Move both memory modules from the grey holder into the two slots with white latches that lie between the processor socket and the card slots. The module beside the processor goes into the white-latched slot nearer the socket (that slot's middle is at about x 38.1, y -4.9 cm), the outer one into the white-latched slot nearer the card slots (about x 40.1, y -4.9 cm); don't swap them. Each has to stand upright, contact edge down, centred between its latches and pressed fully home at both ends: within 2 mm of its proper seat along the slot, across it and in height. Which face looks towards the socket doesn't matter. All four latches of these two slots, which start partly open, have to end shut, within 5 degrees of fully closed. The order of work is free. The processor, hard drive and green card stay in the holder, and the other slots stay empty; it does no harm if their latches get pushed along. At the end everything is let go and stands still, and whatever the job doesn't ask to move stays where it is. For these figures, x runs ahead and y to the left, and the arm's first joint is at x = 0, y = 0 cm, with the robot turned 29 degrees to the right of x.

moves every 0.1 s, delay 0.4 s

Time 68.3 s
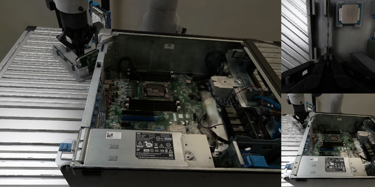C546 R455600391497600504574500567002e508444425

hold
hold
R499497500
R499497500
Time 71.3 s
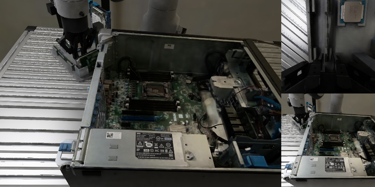C546 R455603390497600504574500568020e505446422

R488498512501500502500
R486498514502500502500
R486498514503500502500
R489499510503500502500
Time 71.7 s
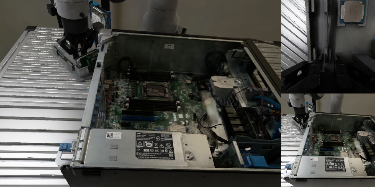C546 R455604390497600504574500568020e504446422

R490500508503500502500
R491501506503500502500
R490501505502501502500
R491501503
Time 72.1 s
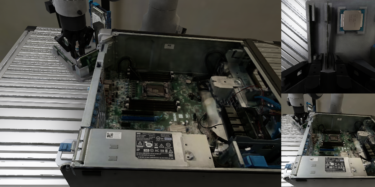C546 R452603394496600504573500568020e504446423

R492503502
R492504502
R492504501
R493504500
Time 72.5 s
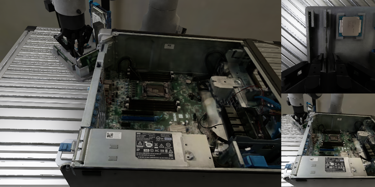C546 R451604397495600505573500568020e503446423

R493503500
R493501499
R493500499
R493499499
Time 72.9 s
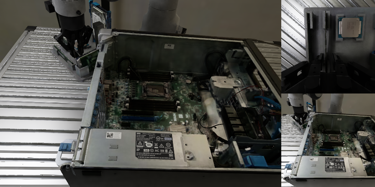C546 R451605397495600506574500568020e502447422

R493499499
R493499499
R494499499
R497500499
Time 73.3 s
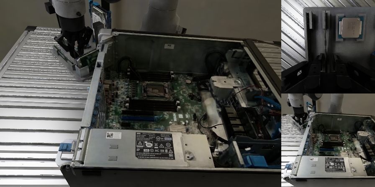C546 R450606397495600506574500568020e501447421

hold
hold
hold
hold
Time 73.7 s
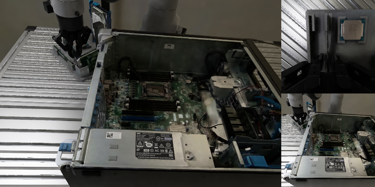C546 R449605397494600506574501568020e501447421

hold
hold
hold
Re501499501
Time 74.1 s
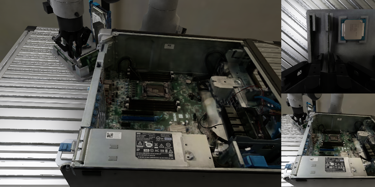C546 R449606397493600507574500568020e501447421

R500499500e501499501
Re502499501
Re502499501
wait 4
R501497500497500497500
R502495500493500493500
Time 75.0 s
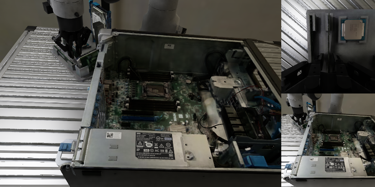C546 R449606397493600507574500567020e501447421

R502493499489499490500
R501491501487499489500
R498490502490499493500
R497490502494499497500
R499491501496500499500
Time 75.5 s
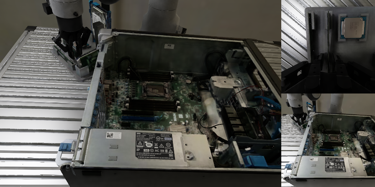C546 R450606396498600504574499567020e500448421

R502493500
R502493500
R501493501
R500493502
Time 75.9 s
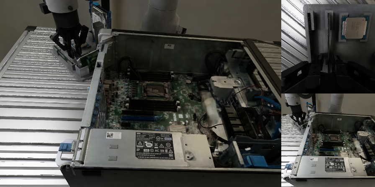C546 R449605397506600496574498568020e499447424

R501495503
R502497503
R503499502
R503501501
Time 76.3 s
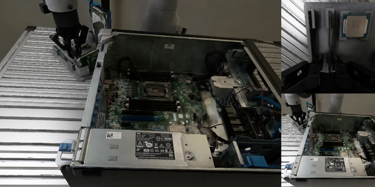C546 R449605396507600494574499568020e499447424

R502501500
hold
hold
hold
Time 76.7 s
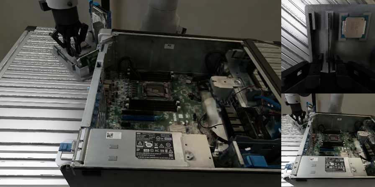C546 R449603397506600493574500568020e501446425

hold
R498501500506500506500
R498501501512500511500
R498501501517500516500
R501501499519501519500
R502501498518501519500
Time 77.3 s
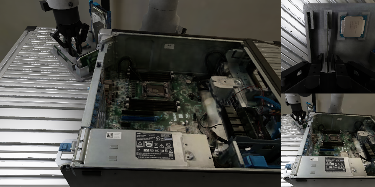C546 R450603397506600493573500568020e501446425

R500500499517500519500
R498501500513500516500
R494501502509500511500
R490501502506501507500
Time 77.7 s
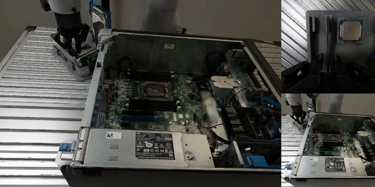C546 R449603398496600507573498568020e502446424

R491502501503501504500
R492502501503500503500
R492502501503500502500
R493502501503500502500
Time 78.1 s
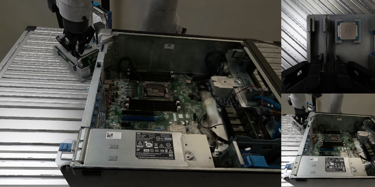C546 R451603397484597517573500568020e504446422

R493503501
R495504501
R497504502
R499504502
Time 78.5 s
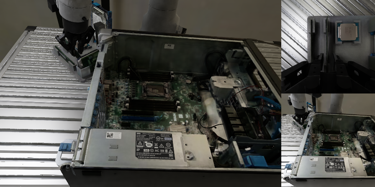C546 R450603397483597518574500568020e504446422

R499503501
hold
hold
hold
